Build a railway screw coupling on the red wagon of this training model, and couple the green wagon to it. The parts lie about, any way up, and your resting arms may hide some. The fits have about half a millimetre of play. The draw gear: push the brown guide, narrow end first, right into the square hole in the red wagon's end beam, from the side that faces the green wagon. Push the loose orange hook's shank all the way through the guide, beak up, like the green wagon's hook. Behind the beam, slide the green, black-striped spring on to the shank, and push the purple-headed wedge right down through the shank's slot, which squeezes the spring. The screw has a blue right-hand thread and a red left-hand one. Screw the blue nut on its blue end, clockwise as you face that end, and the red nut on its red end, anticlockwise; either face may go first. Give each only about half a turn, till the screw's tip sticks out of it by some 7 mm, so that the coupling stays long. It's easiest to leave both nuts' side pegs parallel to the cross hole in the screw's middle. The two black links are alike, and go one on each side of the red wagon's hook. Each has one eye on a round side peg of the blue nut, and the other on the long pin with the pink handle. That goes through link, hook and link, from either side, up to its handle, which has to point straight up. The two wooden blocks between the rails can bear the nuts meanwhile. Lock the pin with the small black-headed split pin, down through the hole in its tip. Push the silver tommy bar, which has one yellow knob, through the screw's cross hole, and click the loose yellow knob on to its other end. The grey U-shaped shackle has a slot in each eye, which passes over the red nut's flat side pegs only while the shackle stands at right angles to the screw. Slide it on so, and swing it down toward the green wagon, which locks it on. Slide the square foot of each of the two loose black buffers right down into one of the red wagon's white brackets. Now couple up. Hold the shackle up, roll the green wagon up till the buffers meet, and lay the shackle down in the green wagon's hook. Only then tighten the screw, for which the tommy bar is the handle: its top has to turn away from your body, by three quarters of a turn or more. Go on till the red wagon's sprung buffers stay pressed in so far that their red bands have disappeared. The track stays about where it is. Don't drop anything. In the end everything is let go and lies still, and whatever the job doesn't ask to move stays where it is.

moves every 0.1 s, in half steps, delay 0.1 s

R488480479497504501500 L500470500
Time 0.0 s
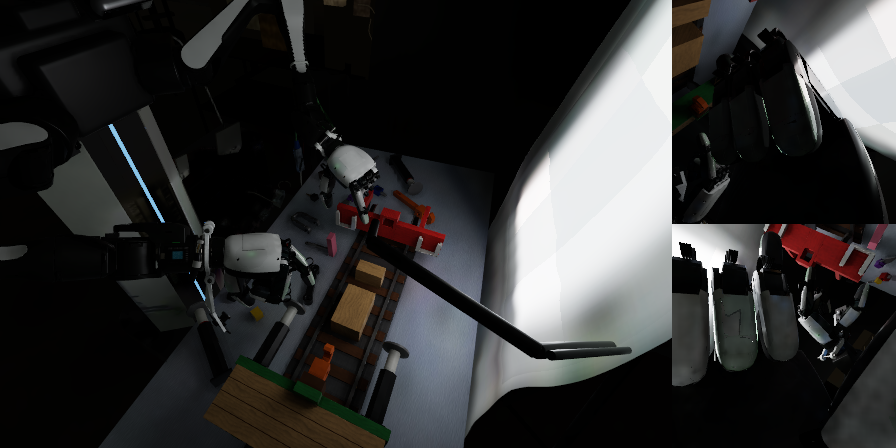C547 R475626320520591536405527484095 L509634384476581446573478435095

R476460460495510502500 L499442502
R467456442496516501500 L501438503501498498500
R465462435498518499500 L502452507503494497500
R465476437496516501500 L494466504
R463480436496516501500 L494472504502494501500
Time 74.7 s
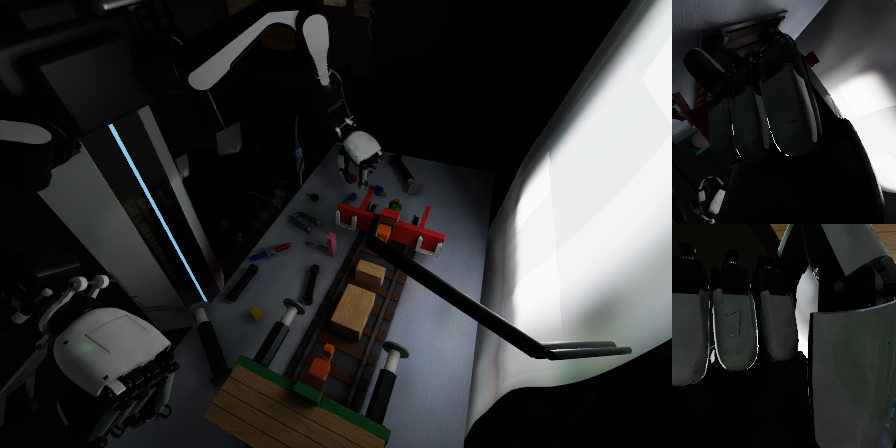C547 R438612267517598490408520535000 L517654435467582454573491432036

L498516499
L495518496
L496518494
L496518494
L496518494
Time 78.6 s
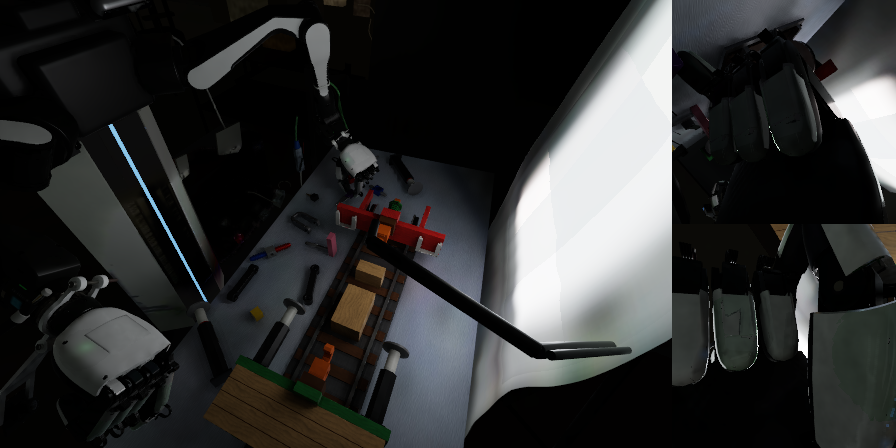C547 R438612267517598490409520535000 L516659432470585456569487428016

L512432485503520467490
L509434480502520469490
L515432474502520469490
L519428470502520469490
L522428467503520467490
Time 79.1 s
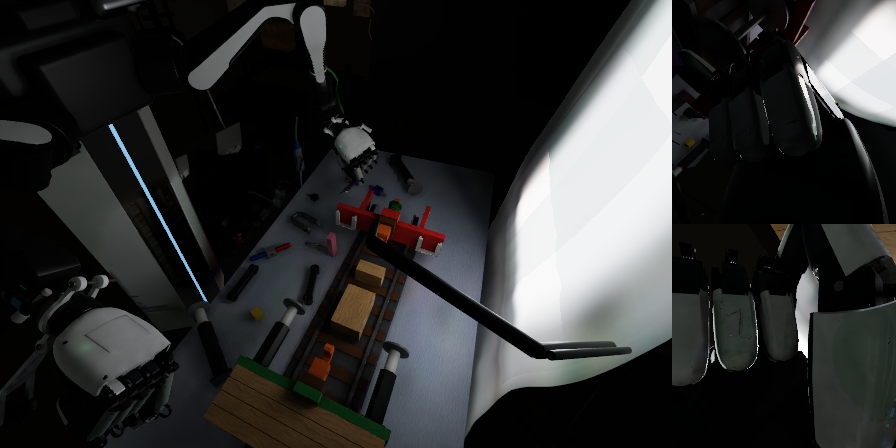C547 R438612267517598490409520535000 L518646429487592464552475418016

L525428464503520467490
L526428460502520469490
L529428459503522467490
L531430458503522467490
L531434458503520467490
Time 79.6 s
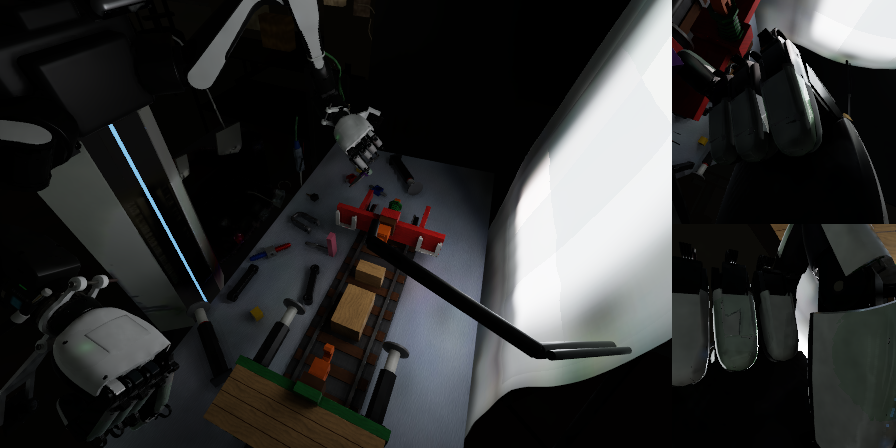C547 R438612267517598490409520535000 L525630420509595469526468409016

L533436459503520467490
L533438459503520467490
L533444459503520467490
L535448459501518466490
L535456461501518466490
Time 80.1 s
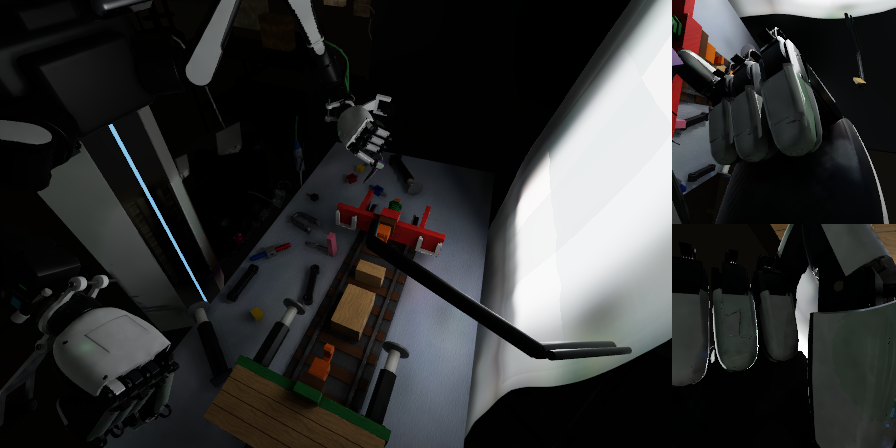C547 R438612267517598490409520535000 L531617409529591469500468405016

L532462462503518467490
L531470466503518467490
L529476466502518469490
L526488469502520469490
L523492470500520468490
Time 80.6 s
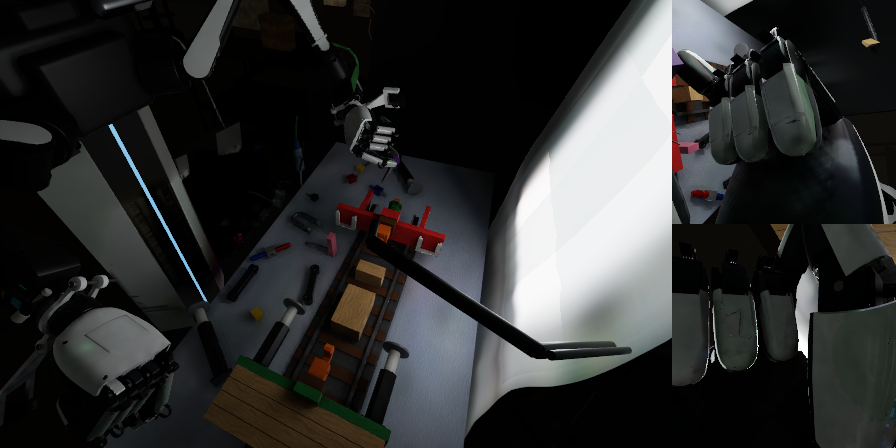C547 R438612267517598490409520535000 L538610401549580466475476406016

L519504475502520469490
L514512477504520470490
L510526484503520472490
L506530487502518475490
L501528492503514486490
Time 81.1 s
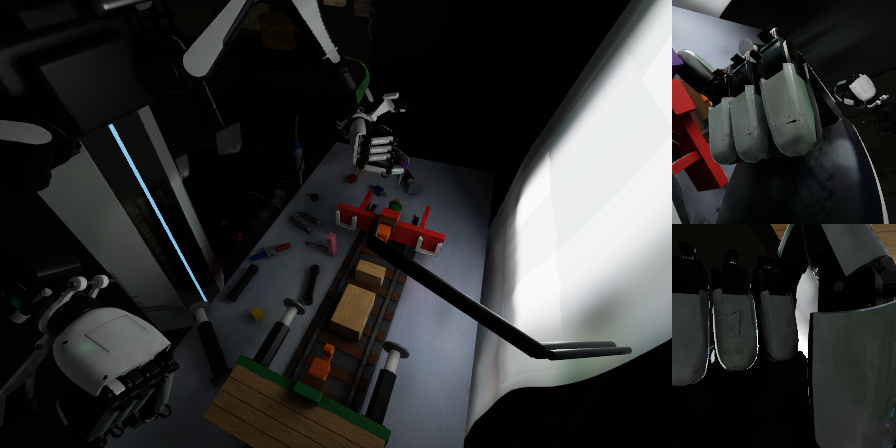C547 R438612267517598490409520535000 L542613397564566460456489411016

L499524496500508494490
L499518497
L501516498
L501516498498502499490
L501514498
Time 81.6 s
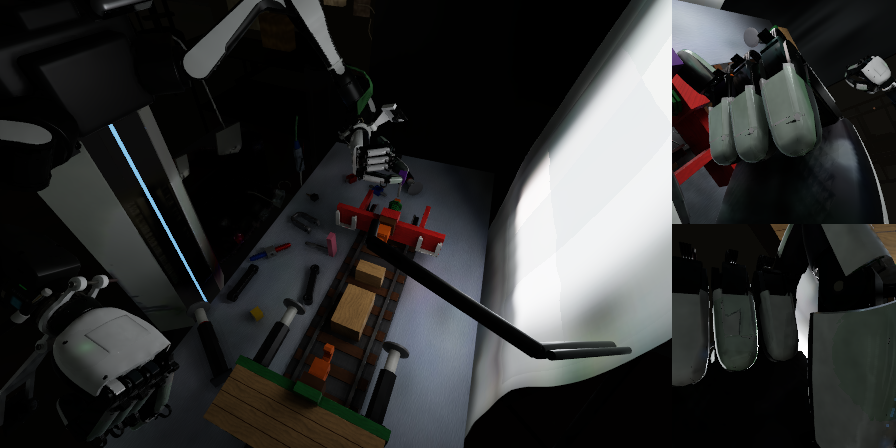C547 R438612267517598490409520535000 L541618396564564458452492413016

L500516500499502497490
L500508500
hold
hold
hold
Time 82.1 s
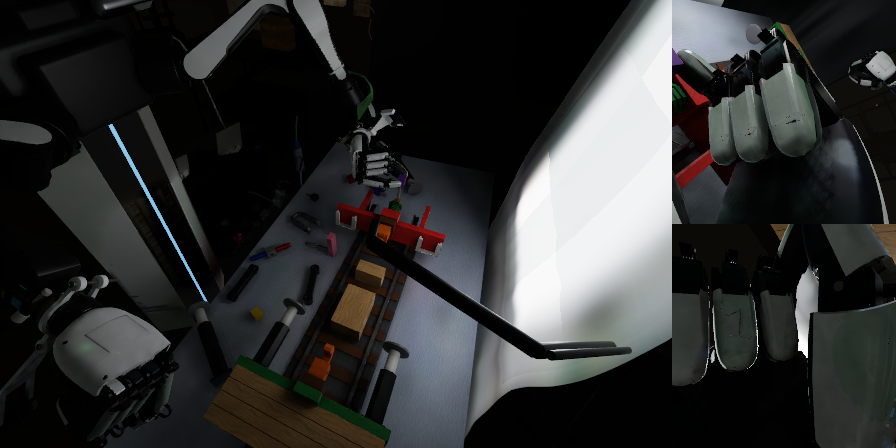C547 R438612267517598490409520535000 L541621396565563458451492413016

hold
hold
hold
hold
L498502499500498500490
L498502499499494502490
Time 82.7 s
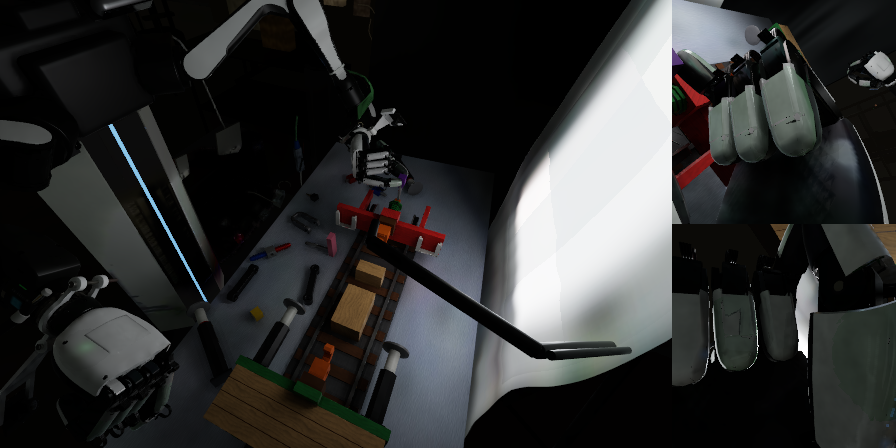C547 R438612267517598490409520535000 L542620396565563457451492413016

L497502501501494503490
L496502501502496501490
L497500501500496500490
hold
hold
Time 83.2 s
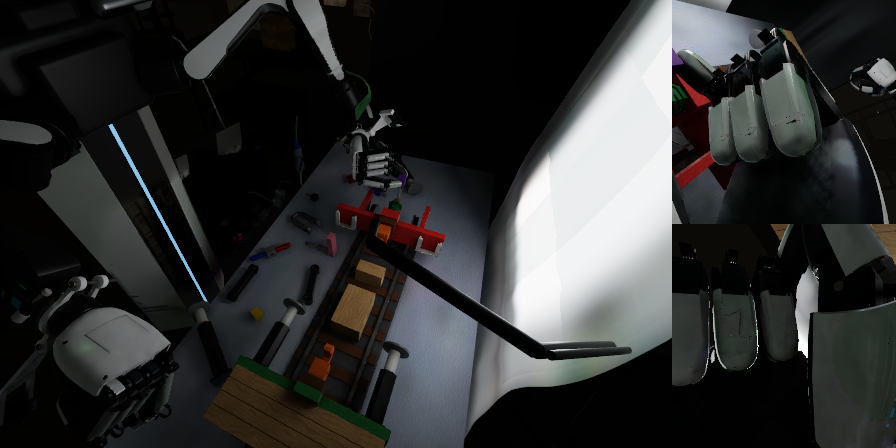C547 R438612267517598490409520535000 L541621396566564460455491411016

hold
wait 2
L498506499500496500490
L499510497497494501490
L495512496
L497512497
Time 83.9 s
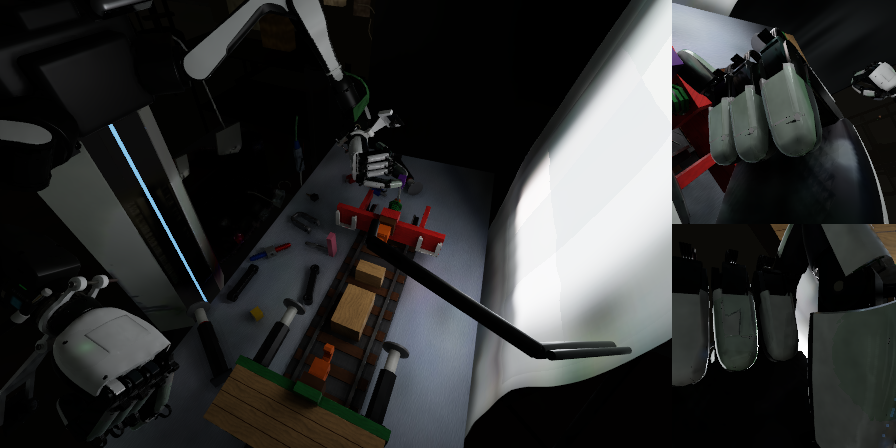C547 R438612267517598490409520535000 L542621396567563462457491410016

L498512499
L500510500
L500510500
L501508498
L501510498
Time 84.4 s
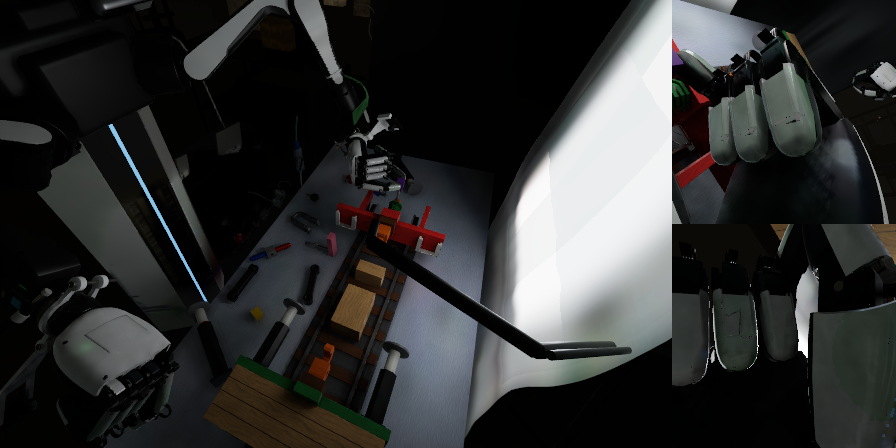C547 R438612267517598490409520535000 L541624396567564462457491410016

L499506497
L498504499
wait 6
L499506497500502500490
L498510499500506500490
L498512499500494500490
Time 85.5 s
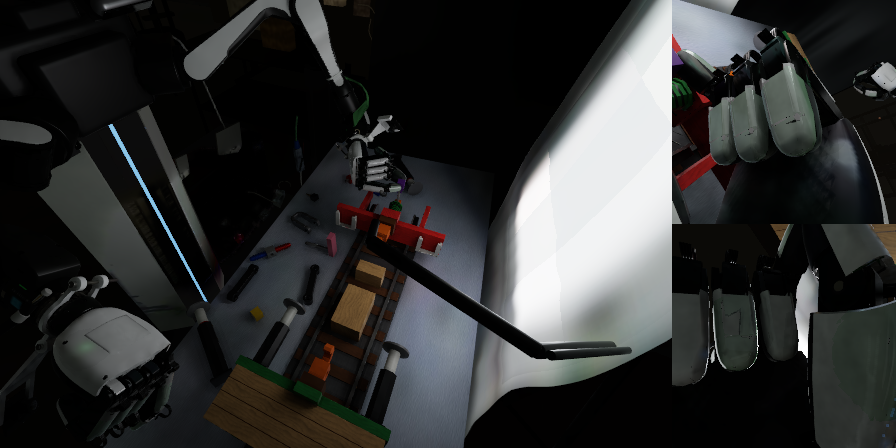C547 R438612267517598490409520535000 L541624396567563460456490411016

L498516499502480501490
L496518499503498503490
L496520501502522505490
L496520499503506503490
L496522499502480501490
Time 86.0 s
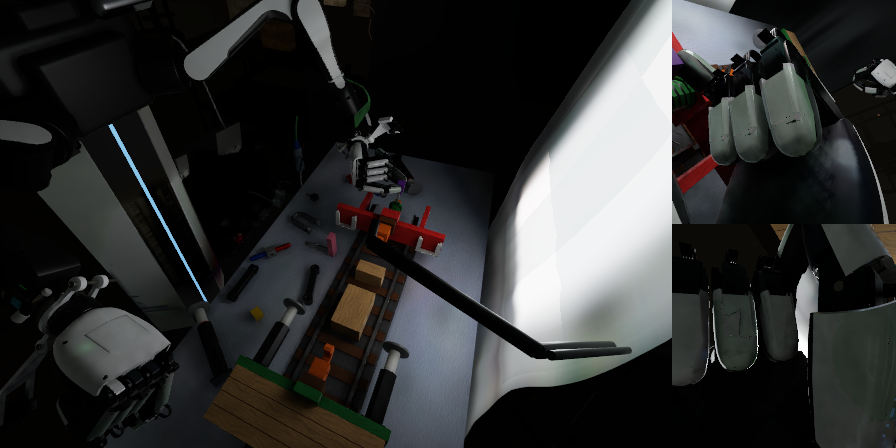C547 R438612267517598490409520535000 L542626396567562460456491411016

L492524497502494505490
L492526499504520508490
L494524500504512506490
L494524500505492504490
L494522500505490504490
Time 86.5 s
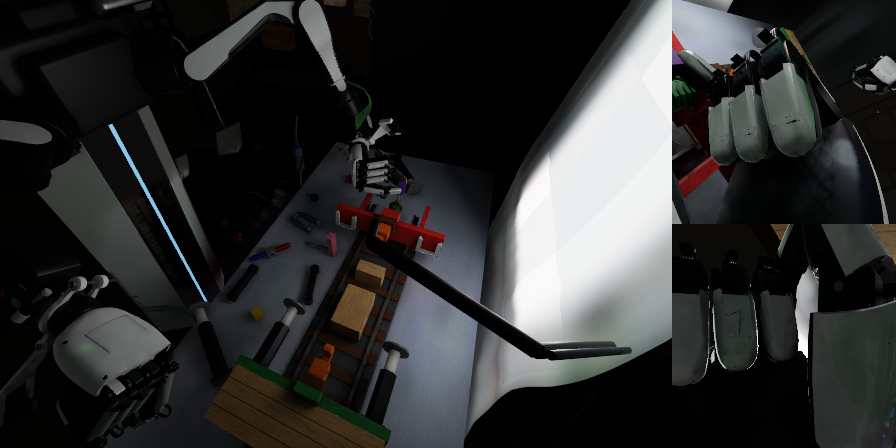C547 R438612267517598490409520535000 L542626396568561460456490411016

L492522499504496506490
L494520500504498506490
L494520500504498506490
L494520500504498506490
L494520500504498506490
L494520500504500506490
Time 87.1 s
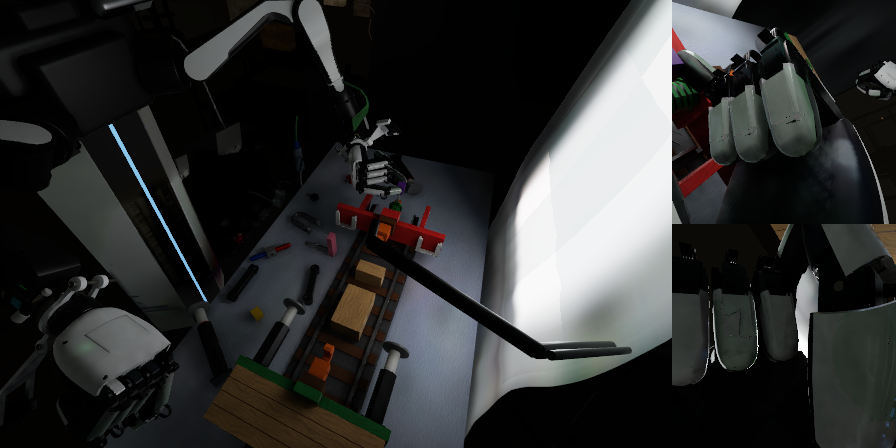C547 R438612267517598490409520535000 L542626396569561461458489410016

L494520500504500506490
L494520500504500506490
L496518501504500506490
L496518501504500506490
L494518500505500504490
L494518500505500504490
L494518500505500504490
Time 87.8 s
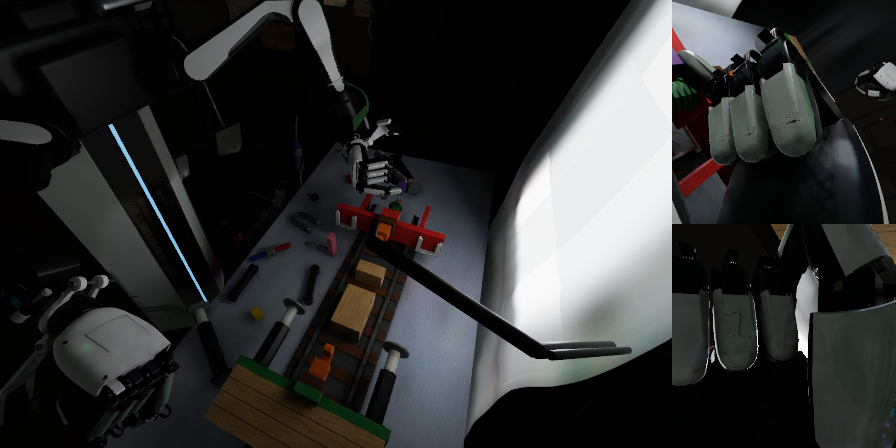C547 R438612267517598490409520535000 L542626396569561461458489410016

L494518500505500504490
L494518500505500504490
L497504501501502503490
L500492500500506500490
L500492500500496500490
L498494499500482500490
L496508501502494501490
L496518501503512503490
